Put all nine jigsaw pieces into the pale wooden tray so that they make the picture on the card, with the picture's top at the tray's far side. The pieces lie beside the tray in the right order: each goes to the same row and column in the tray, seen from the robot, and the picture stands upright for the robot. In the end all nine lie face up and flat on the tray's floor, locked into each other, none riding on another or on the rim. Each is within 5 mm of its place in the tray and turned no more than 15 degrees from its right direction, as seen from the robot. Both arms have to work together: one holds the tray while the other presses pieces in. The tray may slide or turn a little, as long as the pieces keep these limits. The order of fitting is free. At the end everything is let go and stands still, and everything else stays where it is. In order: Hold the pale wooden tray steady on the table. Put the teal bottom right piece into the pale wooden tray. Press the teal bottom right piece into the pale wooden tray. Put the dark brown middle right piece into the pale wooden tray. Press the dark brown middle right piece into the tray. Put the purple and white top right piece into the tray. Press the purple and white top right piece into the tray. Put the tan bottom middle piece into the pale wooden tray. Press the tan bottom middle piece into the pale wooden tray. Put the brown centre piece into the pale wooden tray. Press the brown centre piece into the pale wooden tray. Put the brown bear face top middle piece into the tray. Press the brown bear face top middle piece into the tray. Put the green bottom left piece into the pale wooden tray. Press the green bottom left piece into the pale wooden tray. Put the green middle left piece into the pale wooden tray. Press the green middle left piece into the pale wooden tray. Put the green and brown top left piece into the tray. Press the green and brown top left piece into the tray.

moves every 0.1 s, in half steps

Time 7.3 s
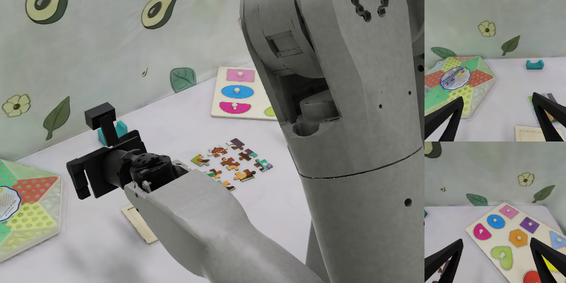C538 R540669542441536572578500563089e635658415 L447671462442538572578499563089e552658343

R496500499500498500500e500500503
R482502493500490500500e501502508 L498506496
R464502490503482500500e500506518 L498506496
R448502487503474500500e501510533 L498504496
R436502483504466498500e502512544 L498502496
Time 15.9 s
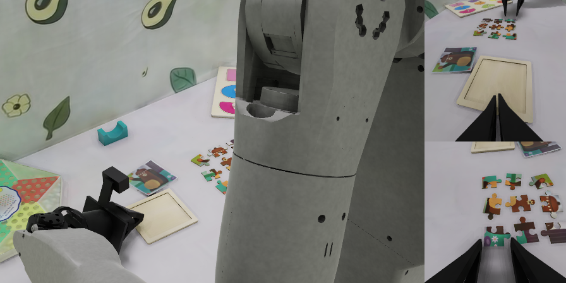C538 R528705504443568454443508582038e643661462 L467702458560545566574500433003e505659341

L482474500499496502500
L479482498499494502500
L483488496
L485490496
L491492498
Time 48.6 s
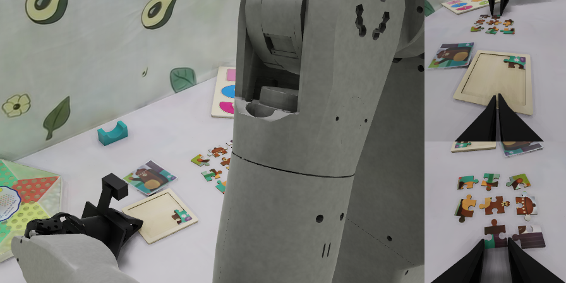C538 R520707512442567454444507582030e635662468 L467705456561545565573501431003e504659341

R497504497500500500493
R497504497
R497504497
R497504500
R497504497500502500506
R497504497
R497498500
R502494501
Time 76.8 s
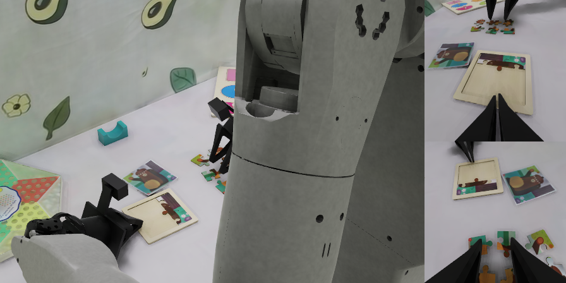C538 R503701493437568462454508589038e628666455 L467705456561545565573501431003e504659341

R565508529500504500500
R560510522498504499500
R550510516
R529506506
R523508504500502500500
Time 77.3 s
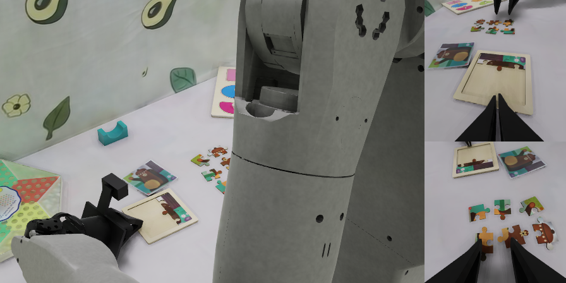C538 R514702499437568464457508590038e637664455 L467705456561545565573501431003e504659341

R523510504
R526514503
R517514496
R505510488
R499508483
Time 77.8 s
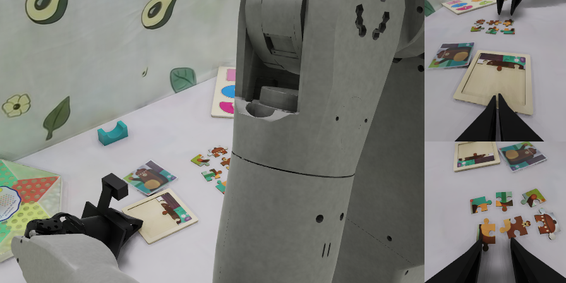C538 R518704499436568464457507590038e639663454 L467705456561545565573501431003e504659341

R499508483
R498508480
R497508479
R497508482
R498506487
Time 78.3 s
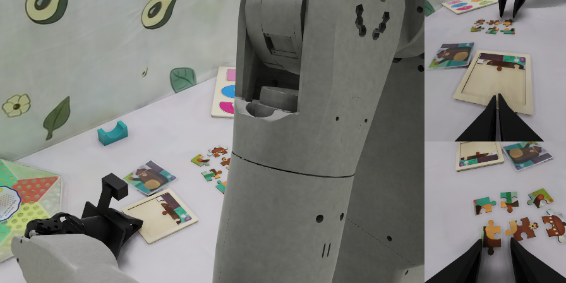C538 R517705497436568464457508590038e639663452 L467705456561545565573501431003e504659341

R498504490
R498502493
R498502493
R498502493
R498502493
R498502493
R500502494
hold
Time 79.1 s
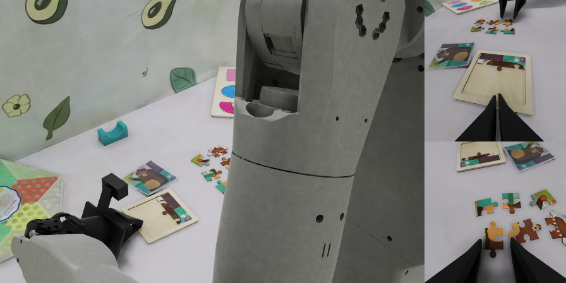C538 R517706496436568464457508590038e639663451 L467705456561545565573501431003e504659341

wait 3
R500502497
R501506496
R501508493
R501508493
R501512493
R501514493
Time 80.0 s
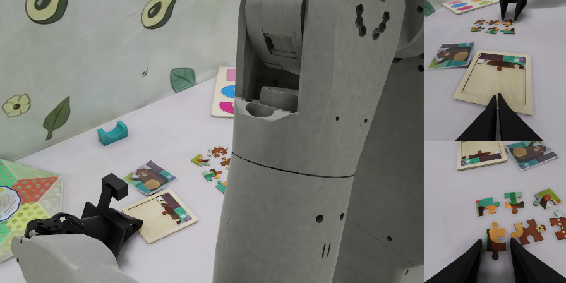C538 R517707495436568464457507590038e639663450 L467705456561545565573501431003e504659341

R501510496
R501506496
R501506496499500502486
R501506496499500502486
R501506498498502499492
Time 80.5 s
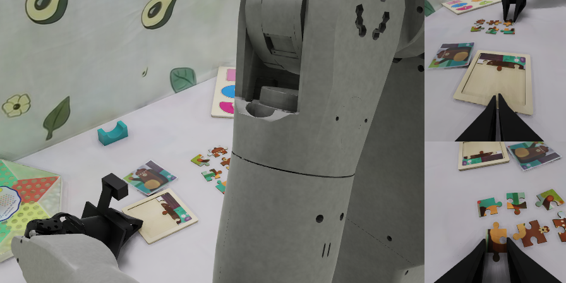C538 R517707494435567464457507590027e640663450 L467705456561545565573501431003e504659341

R502506501
R502506501
R500506500
R502506501500502500506
R502506501
R500500503
R502496504
R500484503
R499474502
R500480500
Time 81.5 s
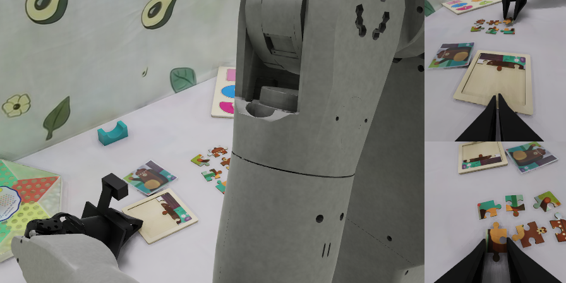C538 R516705494435567464458507591028e640663449 L467705456561545565573501431003e504659341

R502490501
R503498503
hold
hold
hold
R486494491
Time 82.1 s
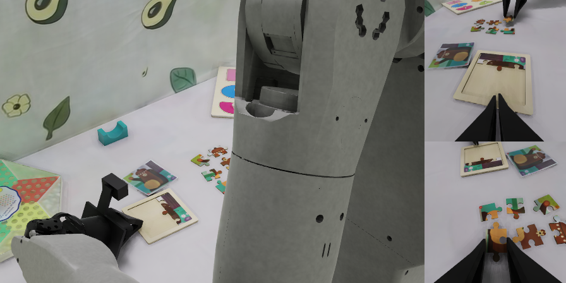C538 R516704494435567464458508590028e639663449 L467705456561545565573501431003e504659341

R474490481500498500500
R453488466499496502500
R437482457500494503500
R448482469
R449486473500496503500
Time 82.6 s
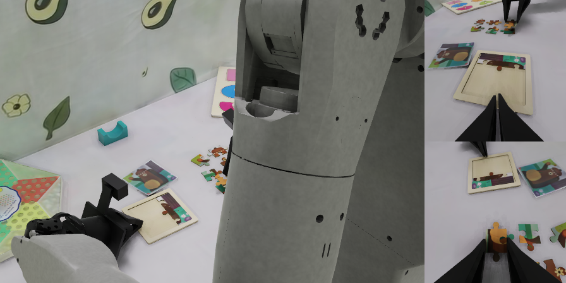C538 R508703485437567461454509588028e634664449 L467705456561545565573501431003e504659341

R446492468502496501500
R434490460502494501500
R428486452500494503500
R431490458500494503500
R433492462
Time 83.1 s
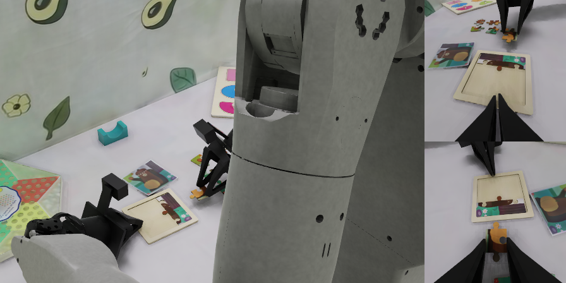C538 R494702474439567458450508586027e624667448 L467705456561545565573501431003e504659341

R436494461502496501500
R441494461502494501500
R451496469
R468496489
R475500489500500503500
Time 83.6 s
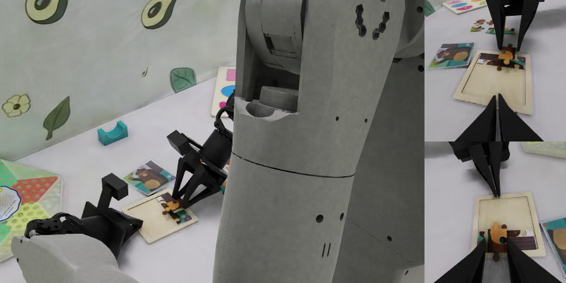C538 R484702466441567456447508584027e615668447 L467705456561545565573501431003e504659341

R476504485502498501500
R476504482
R479498488
R485498493
R491502492
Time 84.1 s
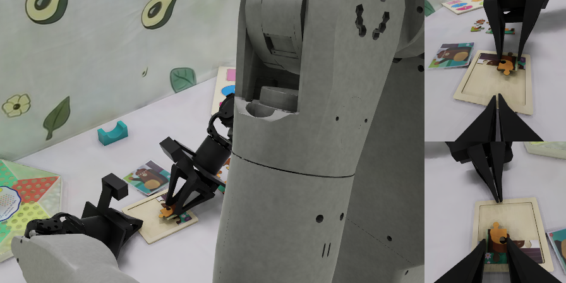C538 R481704464441568456446508584027e613668446 L467705456561545565573501431003e504659341

R493502489
R493500486
R493502486
R494504485
R496504483
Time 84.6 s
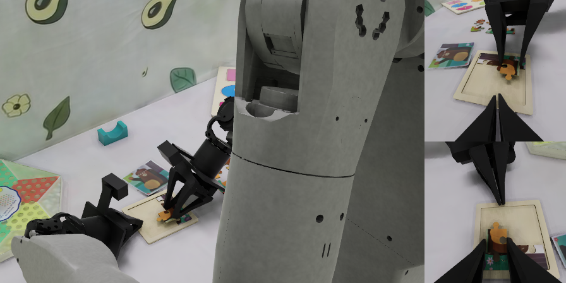C538 R480704462441568456446508584027e613668445 L467705456561545565573501431003e504659341

R496502489
R495500493
R495498496
R495498496
R498498496
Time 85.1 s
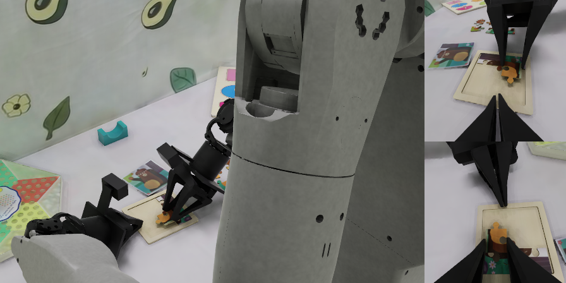C538 R480705461441568456446508584027e612668444 L467705456561545565573501431003e504659341

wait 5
R498500499500498500500
R498502496
hold
R500502497
R500504494
R500504494
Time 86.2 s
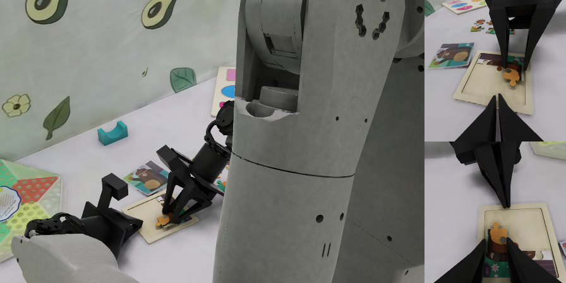C538 R479705459441568456446507584027e613668444 L467705456561545565573501431003e504659341

R498504493
R500502497
R500502497
R501502498498498499514
R500502500498498499508
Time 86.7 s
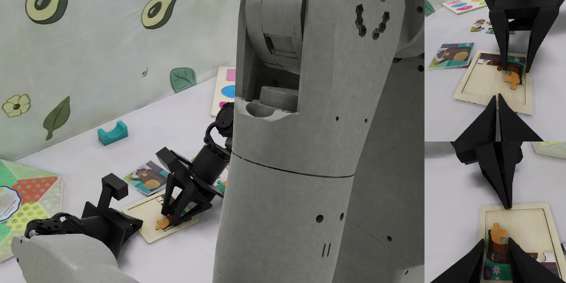C538 R479706459441568456446507584031e612668444 L467705456561545565573501431003e504659341

hold
hold
hold
hold
R497488500
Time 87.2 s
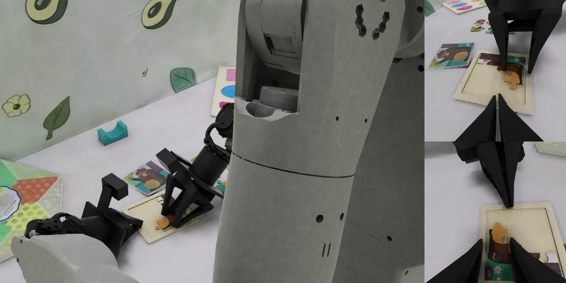C538 R480706458442568455445508583036e612668444 L467705456561545565573501431003e504659341

R497478500
R493484496
R485490496
R491502495502502501470
R501510493500502500470
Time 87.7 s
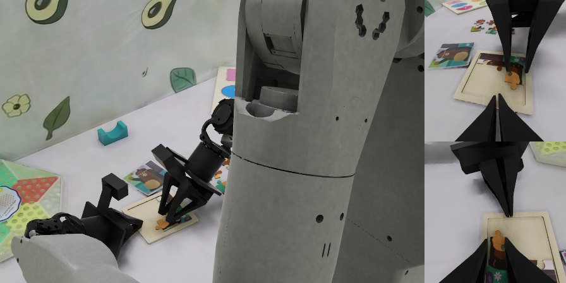C538 R478703457441567455445508583012e611668444 L467705456561545565573501431003e504659341

R508522499500500500484
R512532505
R515526504500502497505
R516512503
R513510506
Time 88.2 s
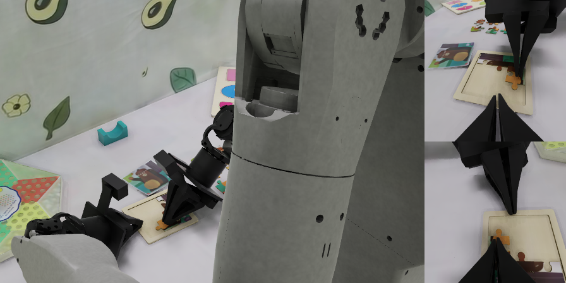C538 R478706457441567454444507583001e612668443 L467705456561545565573501431003e504659341

R508510512
R498508512
R495508509
R496508502
R500510497
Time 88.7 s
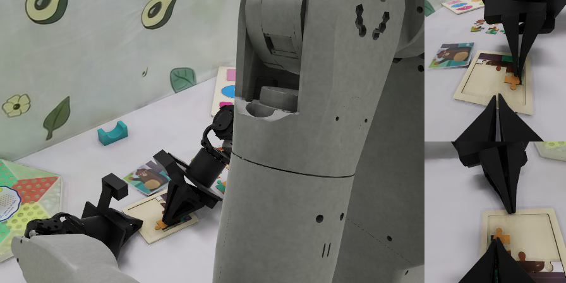C538 R478706457442567454444508582001e611668444 L467705456561545565573501431003e504659341

R507510495
R514508496
R517508501
R517508504
R508508509
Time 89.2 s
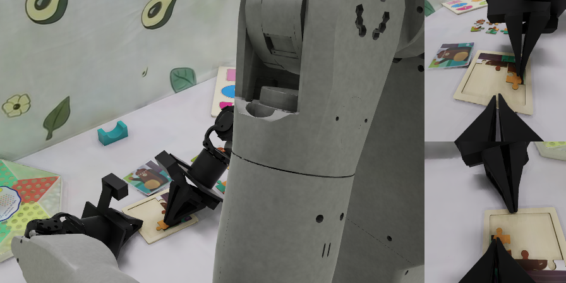C538 R479706456441567455445508583001e612668443 L467705456561545565573501431003e504659341

R498508506500500500505
R496502505
R497496503
R499484507
R498472514
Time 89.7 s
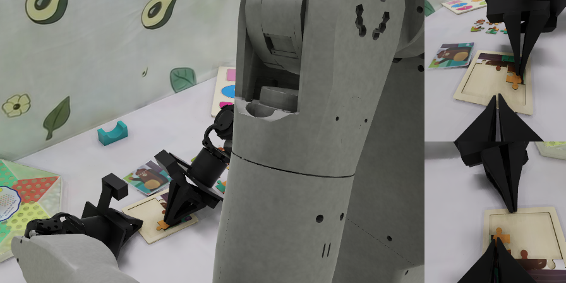C538 R479705457442567454444509583002e612668443 L467705456561545565573501431003e504659341

R500478513
R498490512
R502500507
R503504505
R503504505
R503504505
R503502505
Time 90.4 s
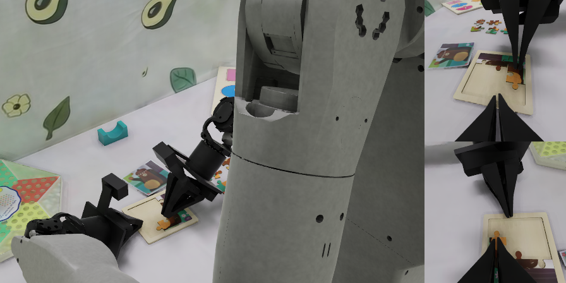C538 R478702458441567454444508583002e611668444 L467705456561545565573501431003e504659341

R503502505
hold
hold
hold
hold
R504496514500500500536
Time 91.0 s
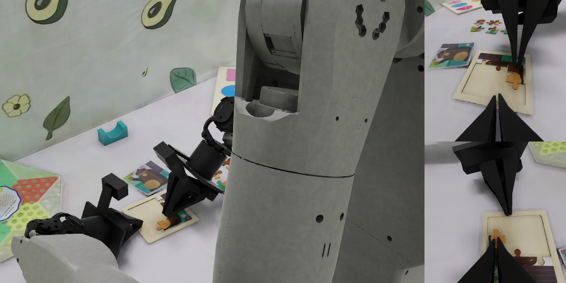C538 R478702458441567454445508583002e612668444 L467705456561545565573501431003e504659341

R511494527500500500536
R520492551500498500522
R528492563502498501505
R533492570
R538494566500498500500
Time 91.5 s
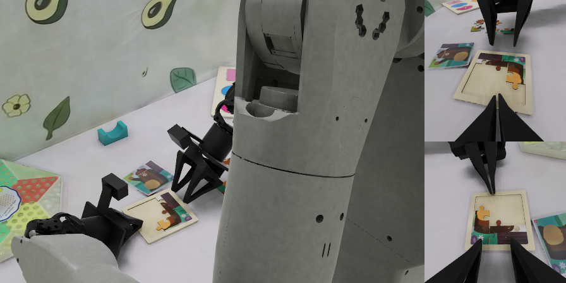C538 R485701472442567454444508582038e615668452 L467705456561545565573501431003e504659341

R534496550
R531498553502496501500
R534496555
R533498551
R534500555501498498500
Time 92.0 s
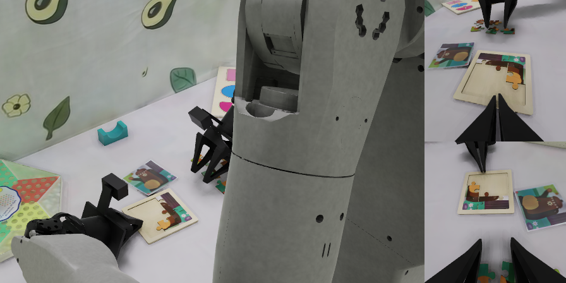C538 R494701485443568453442508581038e620667459 L467705456561545565573501431003e504659341

R536500554
R533500551
R538504558500498500500
R541504553
R534504550
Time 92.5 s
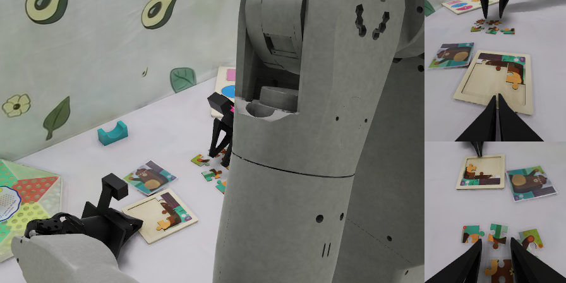C538 R503701498444568452440508580038e625665466 L467705456561545565573501431003e504659341

R533504551502498501500
R529506540
R526506535
R522508529500498500500
R517508520
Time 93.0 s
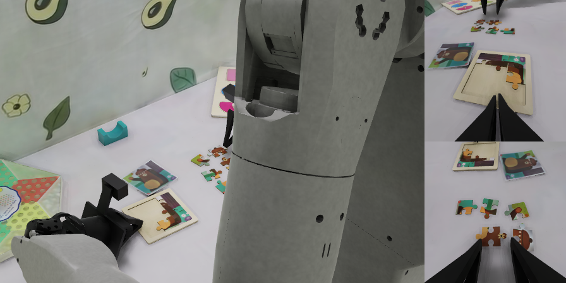C538 R510703507445568451439507579038e628663471 L467705456561545565573501431003e504659341

R511508515
R504506501
R498506490
R496506483
R494506485
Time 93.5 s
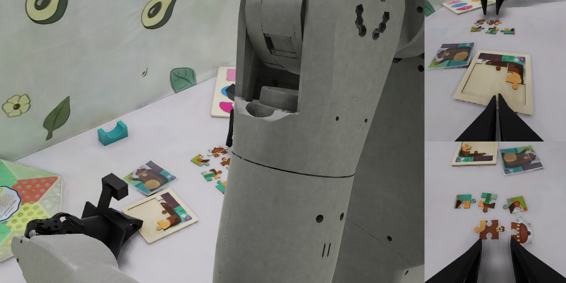C538 R511704509445568451439507579038e629663472 L467705456561545565573501431003e504659341

R494508482
R494508479
R494508479
R496506483
R496504489
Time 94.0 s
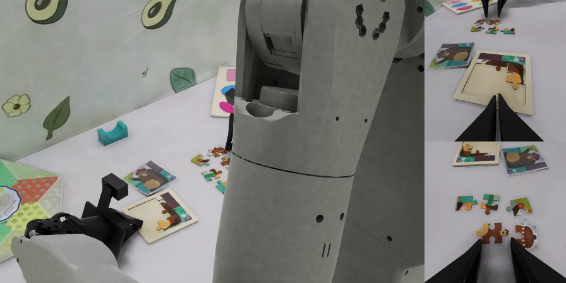C538 R511705507445568451439508579038e629663471 L467705456561545565573501431003e504659341

R496504492
R496502492
R496502492
R498502493
R500502494
hold
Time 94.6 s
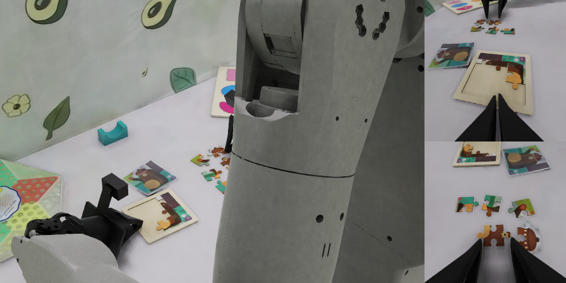C538 R510706506445567451439508579038e629663470 L467705456561545565573501431003e504659341

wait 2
R498502499
R500506497
R501508493
R501508493
R501510493
R500512494
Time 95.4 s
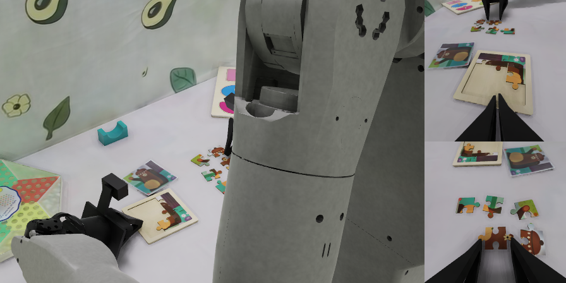C538 R510707505445567451439507579038e629664469 L467705456561545565573501431003e504659341

R501510496
R501506496
R501504498500500497485
R500504500500500497485
R499502502500500500492
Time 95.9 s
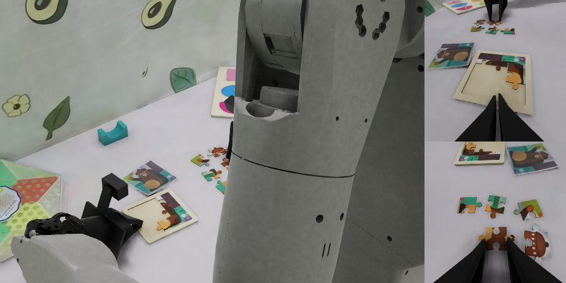C538 R510707504445567450438508578028e629664469 L467705456561545565573501431003e504659341

R499504504
R497504503
R500504503
R500504503501502498506
R500504503
R498498506
R499492507
R498482506
R499474502
R499478502
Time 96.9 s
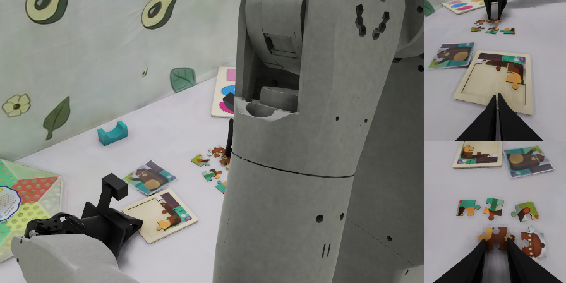C538 R510706504445568452440507579028e629664469 L467705456561545565573501431003e504659341

R502488501
R503494503
R506496502
R504494501
R503496503
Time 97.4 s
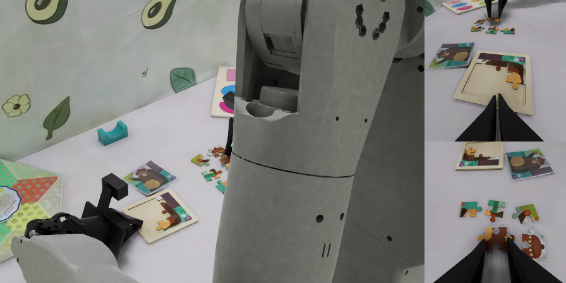C538 R510705503445568451439507579028e629664469 L467705456561545565573501431003e504659341

R503498503
hold
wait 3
R489494488
R478490476
R458486460
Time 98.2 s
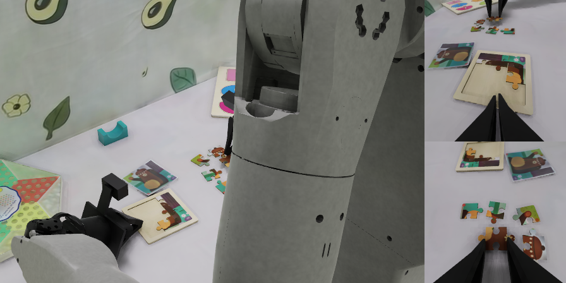C538 R509704502446569451439508579028e628664469 L467705456561545565573501431003e504659341

R444486445499502502500
R452488457
R454490458
R450494457
R442492454
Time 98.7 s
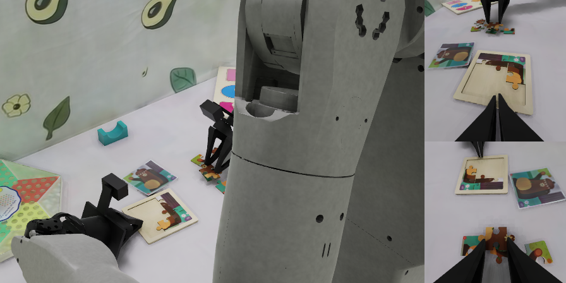C538 R498702491446569451440509579028e622666464 L467705456561545565573501431003e504659341

R435490440500502503500
R437492441
R441496445
R443498449499502502500
R447500458
